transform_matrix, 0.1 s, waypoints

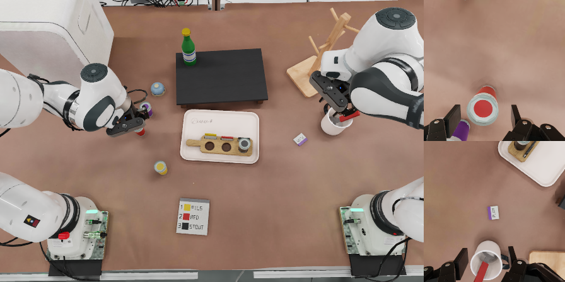R 307 -335 262, 0 0 -100, 83 56 0, 58. L 331 331 80, 1 0 -100, -35 94 -1, 69. Camera -96 26 1037, 35 1 -94, -1 -100 -2
right matrix: -0.560 0.829 0.005 0.307 0.829 0.560 0.001 -0.335 -0.002 0.004 -1.000 0.262; gripper: 0.058
left matrix: -0.937 -0.350 0.009 0.331 -0.351 0.937 -0.002 0.331 -0.007 -0.005 -1.000 0.080; gripper: 0.069

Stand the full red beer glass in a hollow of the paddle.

right matrix: -0.562 0.827 -0.002 0.307 0.827 0.562 0.005 -0.335 0.006 0.001 -1.000 0.262; gripper: 0.059
left matrix: -0.938 -0.347 -0.004 0.334 -0.347 0.938 0.005 0.327 0.002 0.006 -1.000 0.057; gripper: 0.068
